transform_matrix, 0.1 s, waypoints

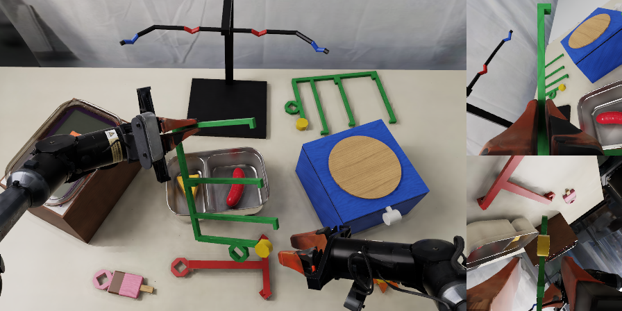R 192 -123 162, 25 83 -49, -69 51 52, 45. L 388 54 251, 45 -86 -24, -71 -18 -68, 8. Camera -20 -20 849, 50 0 -86, 1 -100 0
right matrix: -0.683 -0.687 0.247 0.192 -0.211 0.509 0.834 -0.123 -0.699 0.518 -0.493 0.162; gripper: 0.045
left matrix: -0.545 -0.707 0.450 0.388 -0.479 -0.178 -0.859 0.054 0.688 -0.684 -0.242 0.251; gripper: 0.008

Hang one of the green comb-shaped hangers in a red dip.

right matrix: -0.699 -0.672 0.246 0.189 -0.183 0.501 0.846 -0.122 -0.692 0.546 -0.473 0.163
left matrix: -0.543 -0.708 0.452 0.387 -0.476 -0.184 -0.860 0.054 0.692 -0.682 -0.237 0.251; gripper: 0.000
